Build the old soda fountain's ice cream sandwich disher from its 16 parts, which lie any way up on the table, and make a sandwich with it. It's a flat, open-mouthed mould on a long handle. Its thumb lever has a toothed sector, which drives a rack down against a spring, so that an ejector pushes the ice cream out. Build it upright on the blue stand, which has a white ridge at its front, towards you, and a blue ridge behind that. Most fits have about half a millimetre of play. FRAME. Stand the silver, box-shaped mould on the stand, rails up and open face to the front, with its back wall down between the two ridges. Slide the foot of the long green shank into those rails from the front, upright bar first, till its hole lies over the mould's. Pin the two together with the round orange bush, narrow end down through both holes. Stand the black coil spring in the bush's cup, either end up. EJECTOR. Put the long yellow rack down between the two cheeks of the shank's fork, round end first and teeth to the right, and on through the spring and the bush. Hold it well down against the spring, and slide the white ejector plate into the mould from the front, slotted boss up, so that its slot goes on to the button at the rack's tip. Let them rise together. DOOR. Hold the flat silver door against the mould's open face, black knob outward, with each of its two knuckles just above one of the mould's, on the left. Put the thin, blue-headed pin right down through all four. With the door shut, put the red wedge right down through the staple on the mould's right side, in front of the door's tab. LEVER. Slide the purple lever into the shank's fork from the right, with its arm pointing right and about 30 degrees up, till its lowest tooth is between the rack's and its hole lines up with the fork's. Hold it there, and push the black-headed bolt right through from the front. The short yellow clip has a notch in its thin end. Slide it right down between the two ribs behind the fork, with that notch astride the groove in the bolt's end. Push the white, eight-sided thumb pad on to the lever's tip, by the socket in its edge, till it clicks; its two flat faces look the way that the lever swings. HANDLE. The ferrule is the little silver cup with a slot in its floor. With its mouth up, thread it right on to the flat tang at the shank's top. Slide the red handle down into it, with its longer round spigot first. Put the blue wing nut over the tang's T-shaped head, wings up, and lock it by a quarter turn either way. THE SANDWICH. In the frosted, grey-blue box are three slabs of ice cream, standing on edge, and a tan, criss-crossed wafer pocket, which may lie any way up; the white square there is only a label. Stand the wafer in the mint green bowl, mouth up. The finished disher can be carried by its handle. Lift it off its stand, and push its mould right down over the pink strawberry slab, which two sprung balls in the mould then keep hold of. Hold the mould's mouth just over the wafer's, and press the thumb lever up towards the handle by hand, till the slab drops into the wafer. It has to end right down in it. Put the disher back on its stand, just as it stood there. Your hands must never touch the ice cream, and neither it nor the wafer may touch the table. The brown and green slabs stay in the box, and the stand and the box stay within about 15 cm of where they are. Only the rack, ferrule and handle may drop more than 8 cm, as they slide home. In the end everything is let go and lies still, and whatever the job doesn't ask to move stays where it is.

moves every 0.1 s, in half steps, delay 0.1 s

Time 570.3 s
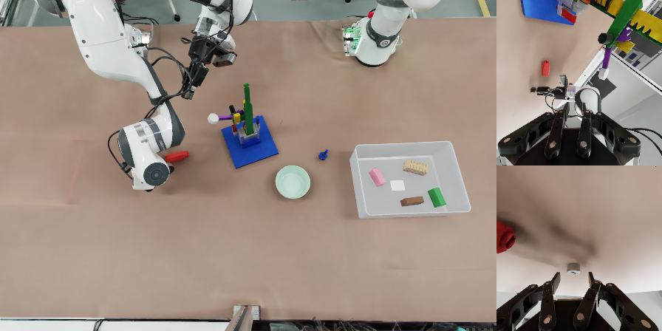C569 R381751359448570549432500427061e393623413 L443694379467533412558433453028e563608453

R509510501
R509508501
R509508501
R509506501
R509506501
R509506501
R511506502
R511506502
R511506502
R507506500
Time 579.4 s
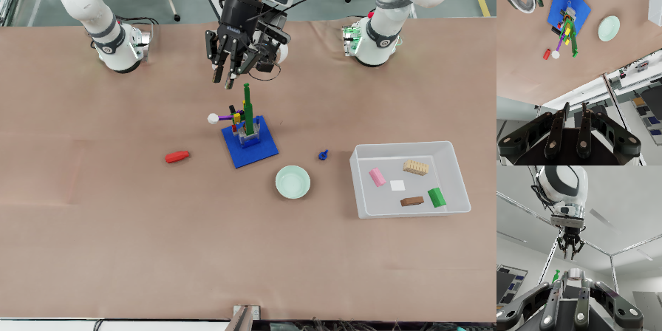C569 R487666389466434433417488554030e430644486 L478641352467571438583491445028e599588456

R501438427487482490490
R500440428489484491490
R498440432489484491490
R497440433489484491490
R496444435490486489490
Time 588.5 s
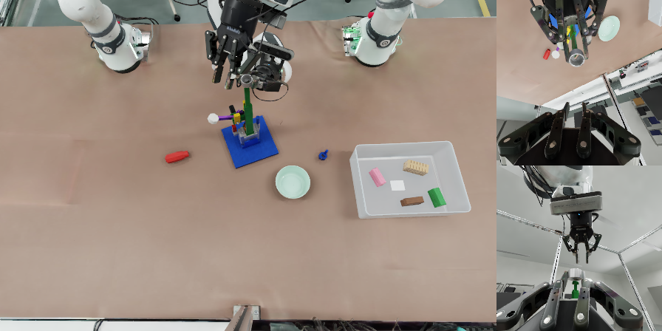C569 R489658366467430436411500546030e432648474 L478641352468571438583491446028e599588456

R496504500
R496504500
R497504501
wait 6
R498502499
R500504500
R500506500
R500508500
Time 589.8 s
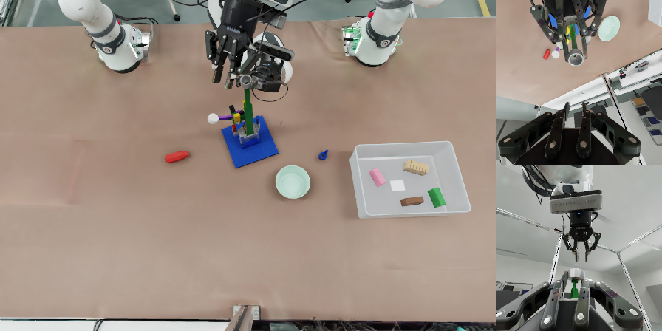C569 R489659366466431436412500547030e432648474 L478641352468571438583491446028e599588456

R500508500
R500508500
R502506501
R502506501
R502504501
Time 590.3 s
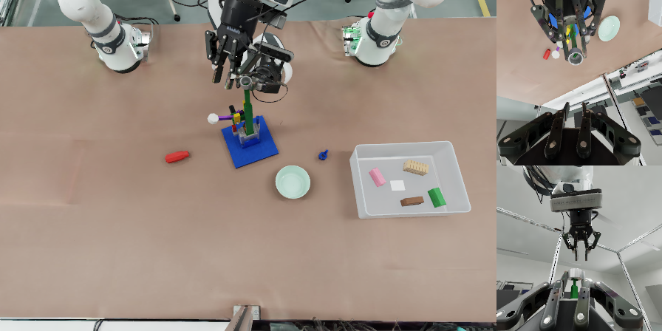C569 R489660366466431436412500547030e433648474 L478641352468571438583491446028e599588456

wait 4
R500504500
R500508500
R500514500
R500518500
R500522500
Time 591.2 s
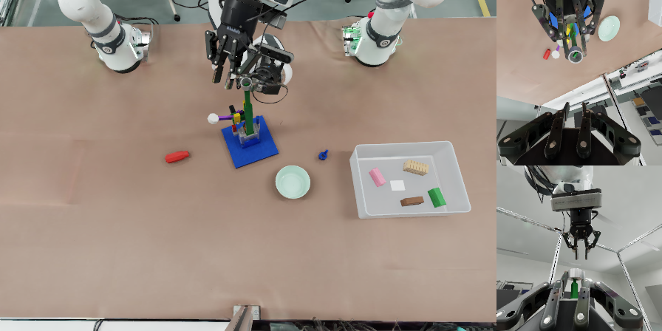C569 R489662366466431436412499547030e433650473 L478641352468571438583491446028e599588456

R500524500
R500524500498500499490
R500522500
R500518500
R500516500
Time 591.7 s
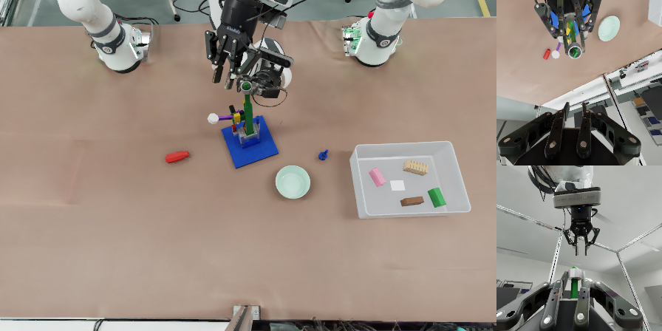C569 R489666366466431436412499548030e434653473 L478641352468571438583491446028e599588456

R500510500
R500506500
hold
hold
hold
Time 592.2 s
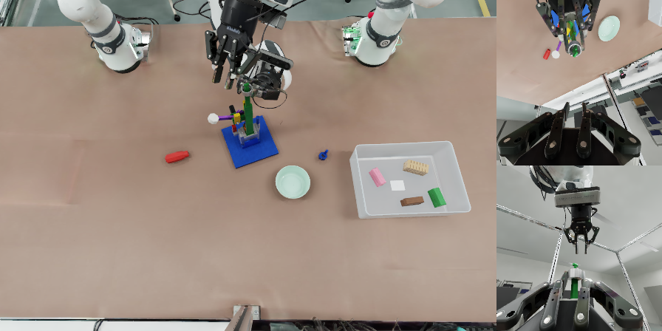C569 R489668366466431437412499548030e434654473 L478641352468571438583491446028e599588456

hold
R500500500500498500514
R500500500500500500514
R500500500500500500514
R500500500500500500508
hold
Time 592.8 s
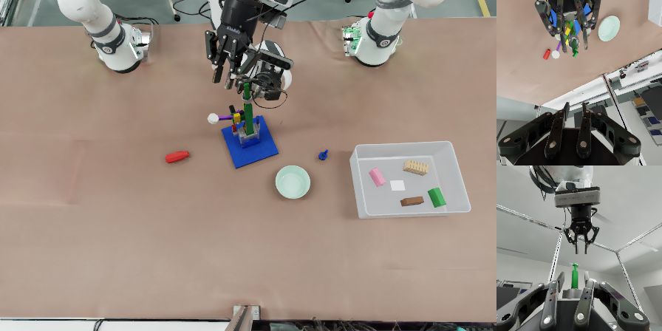C569 R489668366466431437412499548043e434655472 L478641352468571438583491446028e599588456

hold
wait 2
R501504503
R503508506
R509520519
R514530531501500498500
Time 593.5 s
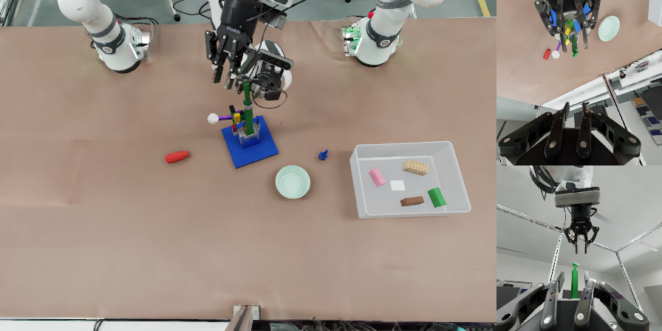C569 R490669367466431436412499548043e434655473 L478641352468571438583491446028e599588456

R513542545504502493500
R511550555508502491500
R505548563511504486500
R498544566516506481500
R491538567519506476500
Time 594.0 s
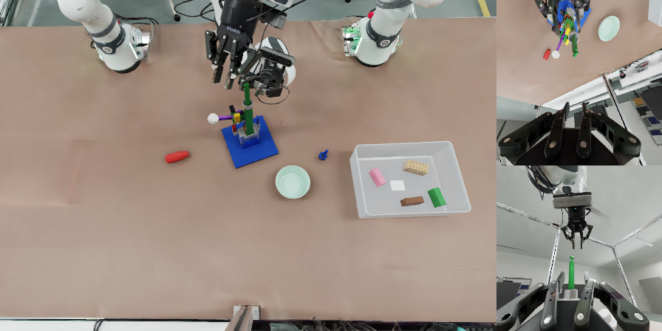C569 R490678376459437433413503550043e434658475 L478641352468571438583491446028e599588456

R483536564521508473500
R474532559524508470500
R466530554526508467500
R454524547530508462500
R444520544532508458500
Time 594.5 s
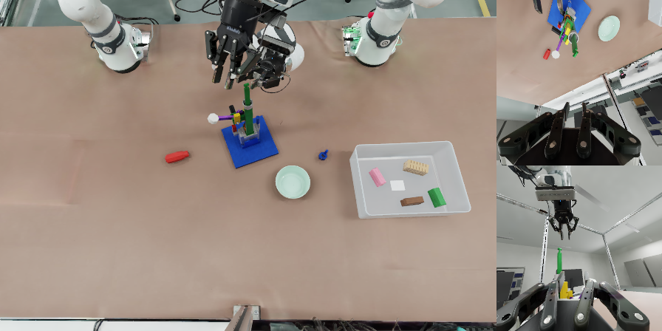C569 R485687387445456429418511557043e433655478 L478641352468571438583491446028e599588456

R430514536535510456500
R417510530539510453500
R404508518540510452500
R397510505544508449500
R388512492544508449505
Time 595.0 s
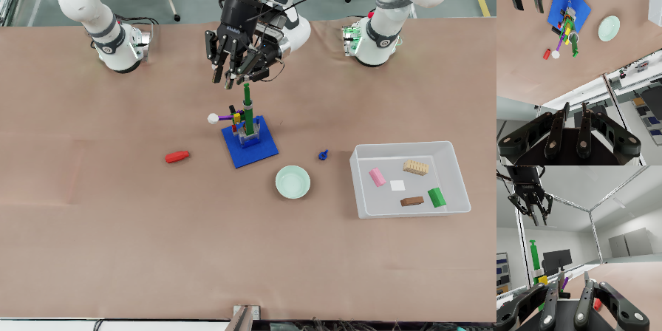C569 R474690393430490429429520567043e428638477 L478641352468571438583491446028e599588456

R384514485545508447505
R380518476543508446506
R380522471543508446500
R384528469542508448500
R388532469541508450500
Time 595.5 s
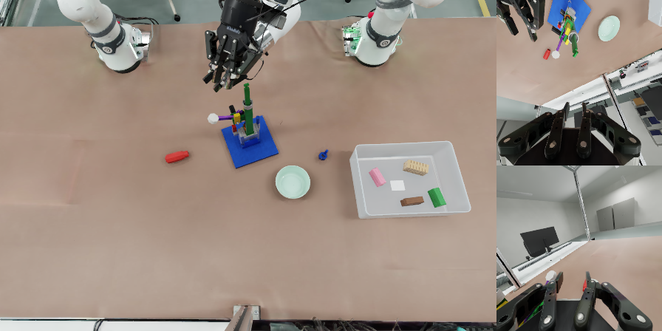C569 R456692386427529438442522578049e413613470 L478641352468571438583491446028e599588456

R401536472536506454500
R412538476532506458500
R426538480527504462500
R439538485524504468500
R449538488522502471500e429460486
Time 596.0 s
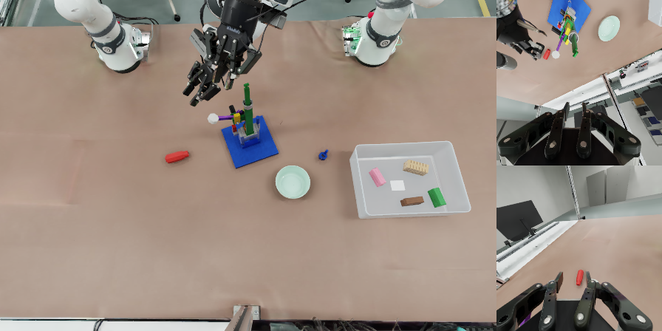C569 R441697377434556450452520586049e397598462 L478641352468571438583491446028e599588456

R456538488522502474500
R460538488521500475500
R463538488523498476500
R467540490523498476500
R468540488523498476500
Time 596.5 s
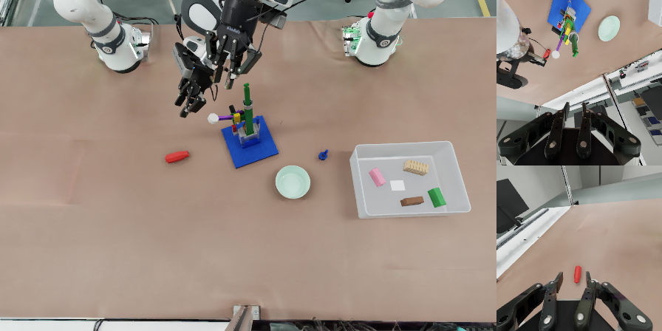C569 R434703372441570459459518590049e390595458 L478641352468571438583491446028e599588456

R469542486521498475500
R470542487520498477500
R474546489520498477500
R476548490520498477500
R479550488520498477500
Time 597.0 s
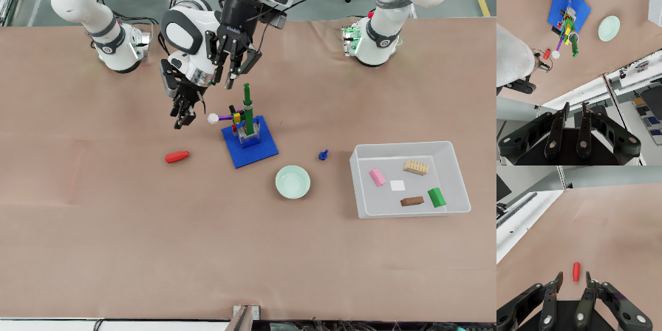C569 R429711366449580468465514593049e387594455 L478641352468571438583491446028e599588456

R480552486520498477500
R483556485520498477500
R485562482519498479500
R486568480518498481500
R490572478517498480500
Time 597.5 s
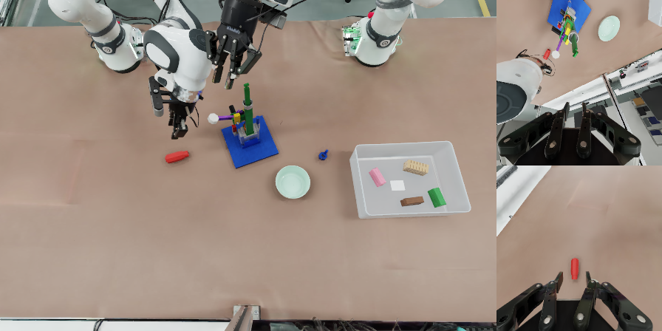C569 R426720362460590480470508595049e387595451 L478641352468571438583491446028e599588456

R492574479516498481500
R495572481515498483500
R499562486513496487500
R503554488510496487500
R508542491508496491500
